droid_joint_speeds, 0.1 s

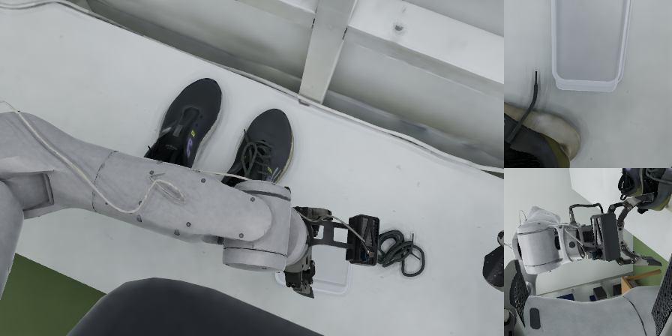R joints 4 -3 -9 -98 71 -5 61, 389 -253 332, 23 93 -29, -8 -28 -96, 89. L joints 25 -68 -9 -110 32 10 -72, 305 -54 152, 11 -36 -93, -95 -32 0, 116. Camera 195 3 1022, 22 10 -97, 42 -91 0

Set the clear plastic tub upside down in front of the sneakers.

done
